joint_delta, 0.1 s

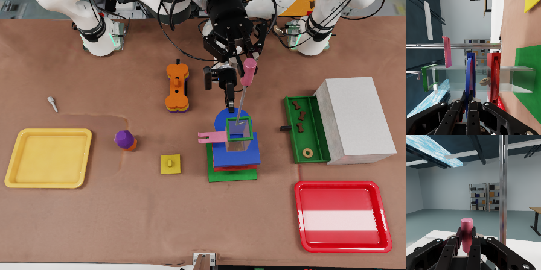R joints 34 20 26 -77 -104 136 99, 584 97 637, 97 26 -2, 26 -97 -2, 22. L joints -37 34 -32 -130 118 79 -64, 453 107 191, 100 8 3, 3 0 -100, 8. Camera 874 25 1039, -35 -3 -93, -1 100 -2

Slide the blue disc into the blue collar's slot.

R500500500500500500500478 L511497505508513524506492
